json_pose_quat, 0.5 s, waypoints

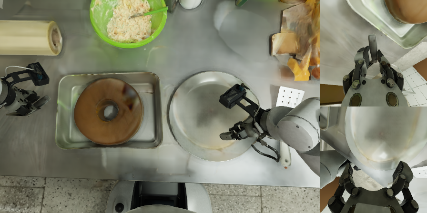R 324 -212 126, 8 31 -95, 63 -75 -20, 119. L 366 426 101, -2 -12 -99, -77 -63 9, 18. Camera 244 14 822, 18 1 -98, 4 -100 0
{"right": {"position": [0.324, -0.212, 0.126], "rotation": [0.138, -0.932, -0.322, -0.088], "gripper": 0.119}, "left": {"position": [0.366, 0.426, 0.101], "rotation": [0.059, 0.903, -0.425, 0.016], "gripper": 0.018}}

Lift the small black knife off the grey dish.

{"right": {"position": [0.360, -0.066, 0.125], "rotation": [0.161, -0.813, -0.545, -0.128], "gripper": 0.120}, "left": {"position": [0.362, 0.465, 0.030], "rotation": [0.058, 0.906, -0.420, 0.012], "gripper": 0.000}}
